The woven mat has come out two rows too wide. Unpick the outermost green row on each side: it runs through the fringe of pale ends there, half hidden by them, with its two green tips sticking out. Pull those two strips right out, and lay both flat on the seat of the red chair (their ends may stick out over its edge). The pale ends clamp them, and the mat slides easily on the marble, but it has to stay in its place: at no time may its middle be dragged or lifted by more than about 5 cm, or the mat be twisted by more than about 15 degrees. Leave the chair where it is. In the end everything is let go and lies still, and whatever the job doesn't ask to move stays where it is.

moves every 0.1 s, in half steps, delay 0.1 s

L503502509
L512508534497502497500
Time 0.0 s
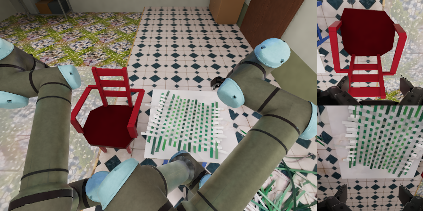C550 R578622373501587549400498507087 L391622382501587549400499505087

L526516574492504496500
L546528613487506494500
L569544648483506493500
L595562674480506492500
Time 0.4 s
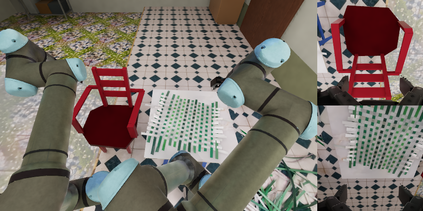C550 R578622373501587549400498507087 L398626399506590543400502508087

L624584692476508493500
L657606699475510496500
L688630699474510499500
L631592626483506500500
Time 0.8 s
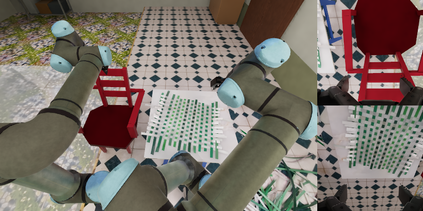C550 R578622373501587549400498507087 L424644434510595528401507513087

L646606614484506502500
L676630610482506504500
L662618598484506503500
L665626578485506505500
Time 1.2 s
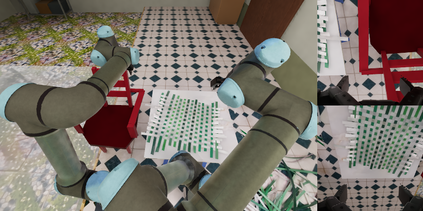C550 R578622373501587549400498507087 L454666454509598517401507516087

L682642565483508506500
L667628558485506505500
L656628534487506507500
L660636520488504508500
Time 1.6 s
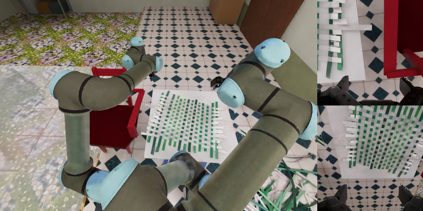C550 R578622373501587549400498507087 L478686463507599509402505518087

L705678517487508511500
L668652500489506510500
L624616492492506507500
L578572494495502504500
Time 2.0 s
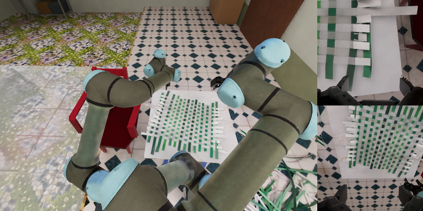C550 R578622373501587549400498507087 L511714465501600501403501523087

L533532497
L511508500
L503500501
hold
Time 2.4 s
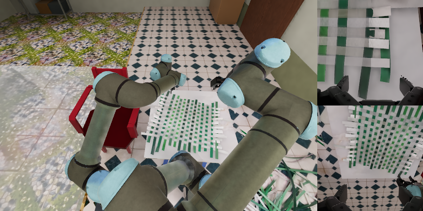C550 R578622373501587549400498507087 L515718464500600500403500523087

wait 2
R500512506499500503500
R502548525494502506500
R499602551485504512500
R485662573476506515500
R459710582468508518500
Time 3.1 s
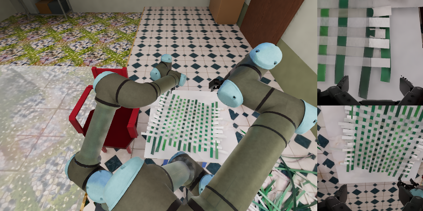C550 R577637381497591542401493509087 L515718464500600500403500523087

R427748575463510515500
R396770554461512509500
R373776519461512503500
R364764482463510496500
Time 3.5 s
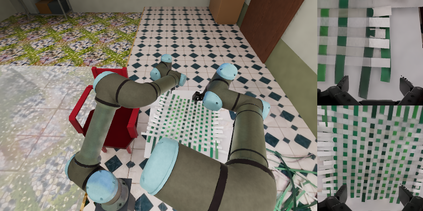C550 R561683391493598520402489518087 L515718464500600500403500523087

R368738451466508493500
R386698434473508490500
R414646435480506490500
R447590453488504491500
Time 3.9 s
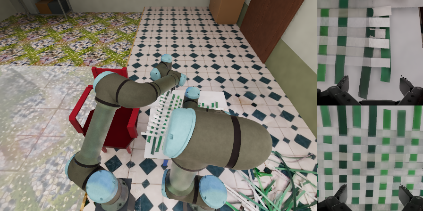C550 R540721381498600502403498524087 L515718464500600500403500523087

R477538476494500496500
R495510493
hold
hold
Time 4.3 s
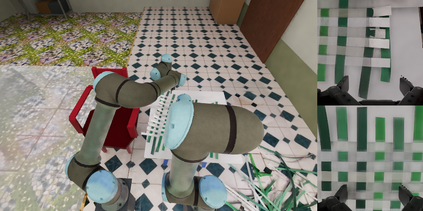C550 R537726378500600500403500524087 L515718464500600500403500523087

hold
hold
R501502502 L492502501500500500460
R501504502 L485506501500500500460
R500506500 L479508501500500500460
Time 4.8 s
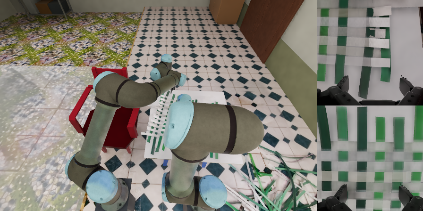C550 R537726378500600500403500524087 L514719464500600500403500523072

R499506498 L481506500500500500460
R499506498 L484504502500500500474
R500506500 L485502501500500500485
R500506500 L485502501500500500495
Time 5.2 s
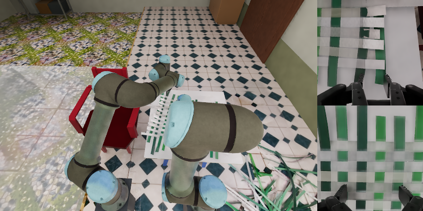C550 R537727378500600500403500524087 L512720464500600500403500523031

R500504500 L487502500
R500504500 L490500501
L492500501
R500504500 L492502501
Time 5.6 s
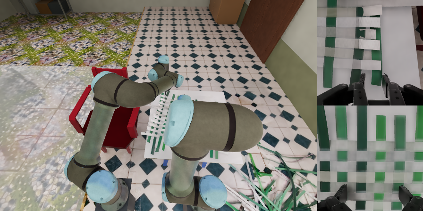C550 R537728378500600500403500524087 L510721465500600500403500523032

R500504500 L494502500
L494504500
L496506499
R500502500 L496506499
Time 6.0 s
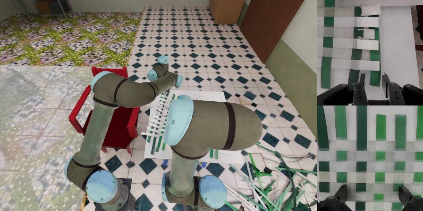C550 R537728378500600500403500524087 L509721465500600500403500523032

L496506499
L496504499
R500502500 L496506499
L497506499
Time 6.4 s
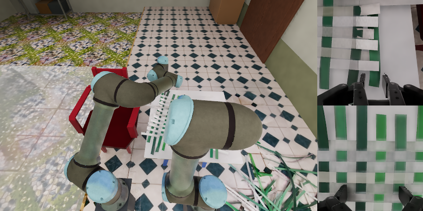C550 R537728378500600500403500524087 L509722465500600500403500523032

L497508499
R500502500 L497508499
L497508499
L497508499
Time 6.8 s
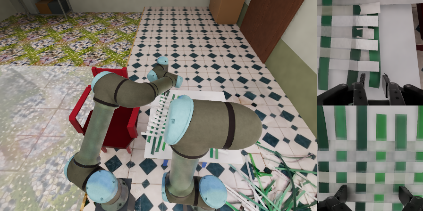C550 R537729378500600500403500524087 L509723465500600500403500523032

L497506499
L497506499
L497504499
L497502499
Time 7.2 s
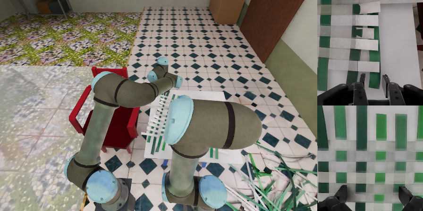C550 R537729378500600500403500524087 L509724465500600500403500523032

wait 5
R500502500 L500500500500500500468
L500500500500500500468
L500500500500500500468
L500500500500500500481
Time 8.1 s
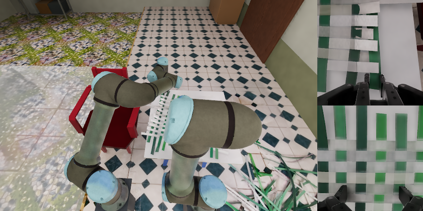C550 R537729378500600500403500524087 L509724465500600500403500523018

L500500500500500500481
L500500500500500500481
R499502498
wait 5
R499504498
R499504498
hold
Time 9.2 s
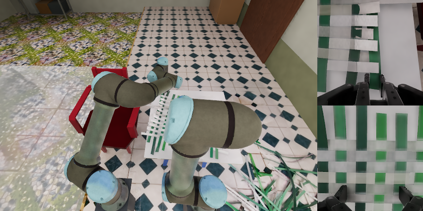C550 R537729378500600500403500524088 L509724465500600500403500523018

hold
R501504502
R500500500
R500500500
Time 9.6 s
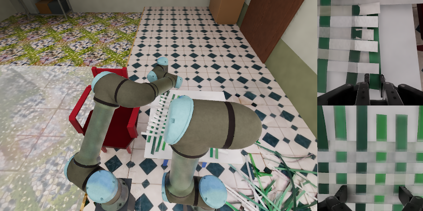C550 R537729378500600500403500524087 L509724465500600500403500523018

R500488500
R501490502
R501490502
hold
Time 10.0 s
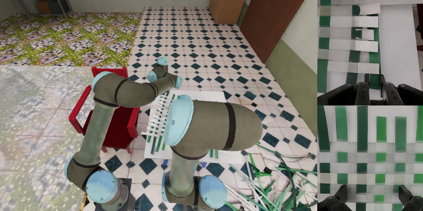C550 R537728378500600499403500524087 L509724465500600500403500523018

hold
R501500502
hold
hold
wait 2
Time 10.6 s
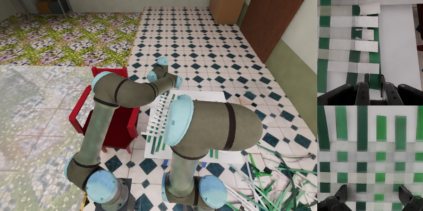C550 R537728378500600500403500524087 L509724465500600500403500523018

hold
R500504500
R500506500
R500506500
hold
R500502500
R500504500
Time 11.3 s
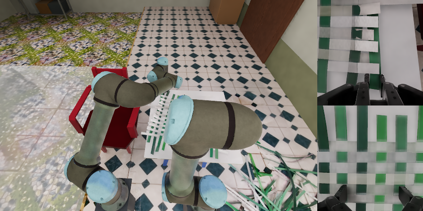C550 R537729378500600500403500524087 L509724465500600500403500523018

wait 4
L498500501
L496500501
L491500503
L486500503
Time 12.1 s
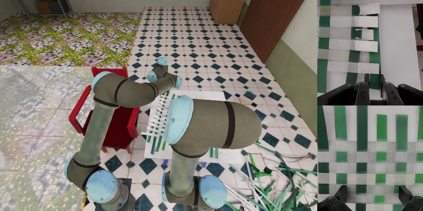C550 R537729378500600500403500524087 L508724465500600500403500523018

L486500503
L488500502
L489498504
L489498504
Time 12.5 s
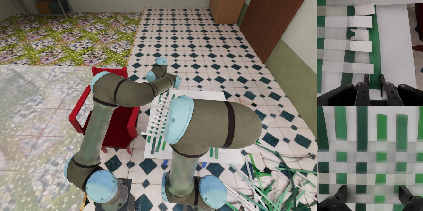C550 R537729378500600500403500524087 L506724465500600500403500523018

L491496503
L492496503
L492496503
L492498503
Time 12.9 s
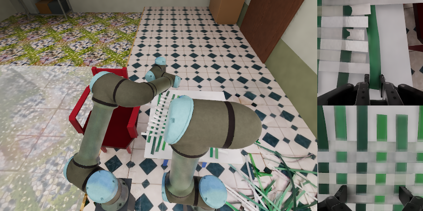C550 R537729378500600500403500524087 L505724465500600500403500523018

L492498503
L492498503
L494498502
L494498502
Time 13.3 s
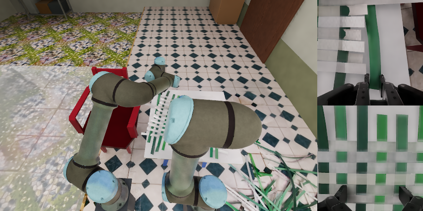C550 R537729378500600500403500524087 L504724466500600500403500523018

L494496502
L492496503
L494496502
L494498502
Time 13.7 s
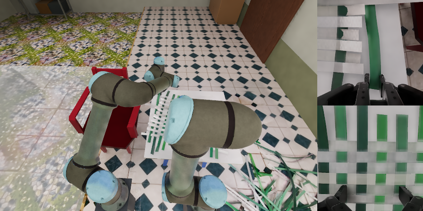C550 R537729378500600500403500524087 L503724466500600500403500523018

L494498502
L494498502
L496498501
hold
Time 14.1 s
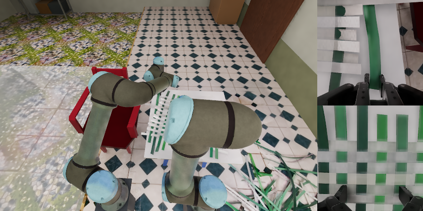C550 R537729378500600500403500524087 L502724466500600500403500523018

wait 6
L489500504
L477500508
L468500511
L468500511
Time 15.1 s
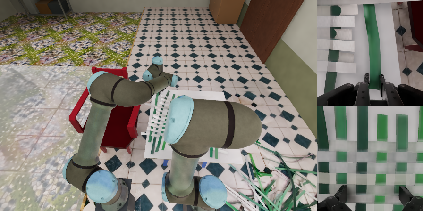C550 R537729378500600500403500524087 L499724467500600500403500523018

L468500511
L468500511
L470500511
L472500510
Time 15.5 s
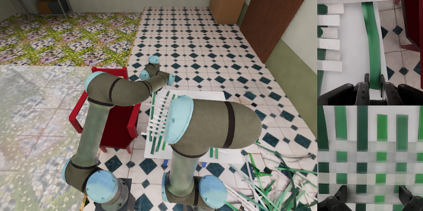C550 R537729378500600500403500524087 L493723469500600500403500523018

L475502509
L477504508
L479504507
L481504507
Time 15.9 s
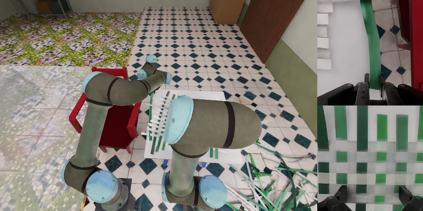C550 R537729378500600500403500524087 L489723471500600500403500523018

L483504506
L485504505
L485504505
L487504505
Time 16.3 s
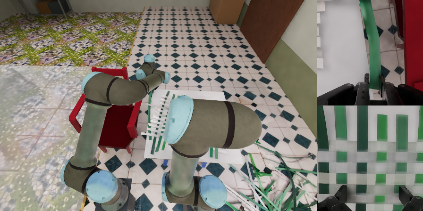C550 R537729378500600500403500524087 L486723472500600500403500523018

L489504504
L491504503
L491504503
L490504501
